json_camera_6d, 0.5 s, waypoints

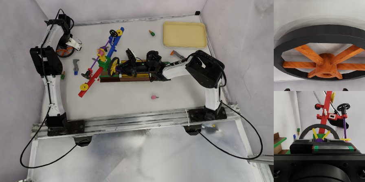R -92 -115 796, -100 9 0, -4 -37 -93, 21. L -489 -310 1017, -46 15 88, -28 91 -30, 55. Camera 885, -2 -36 -93
{"right": {"position": [-0.092, -0.115, 0.796], "rotation": [0.082, 0.923, -0.376, -0.035, -0.374, -0.927], "gripper": 0.021}, "left": {"position": [-0.489, -0.310, 1.017], "rotation": [0.846, 0.378, 0.375, -0.275, 0.913, -0.300], "gripper": 0.055}}

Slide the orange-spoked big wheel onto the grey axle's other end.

{"right": {"position": [-0.092, -0.115, 0.797], "rotation": [0.082, 0.923, -0.376, -0.037, -0.374, -0.927], "gripper": 0.000}, "left": {"position": [-0.497, -0.298, 1.036], "rotation": [0.843, 0.384, 0.377, -0.265, 0.905, -0.332], "gripper": 0.056}}
